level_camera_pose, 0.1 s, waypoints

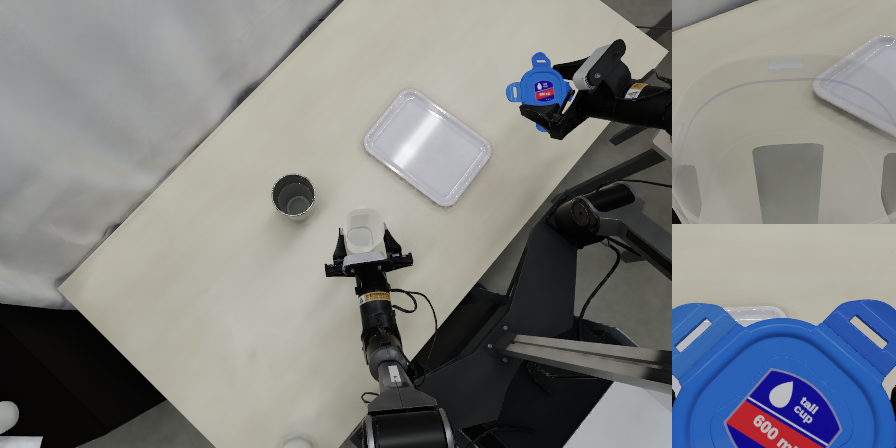R 349 679 351, -58 66 49, 65 1 76, 88. L 49 833 132, -12 37 92, 99 0 13, 76. Camera 965, -1 98 18, 100 1 0
R587670338442566549565501576088 L512708283488537592599500513076

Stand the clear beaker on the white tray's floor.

R587670338442566548565502576076 L512708283488536592599500513060
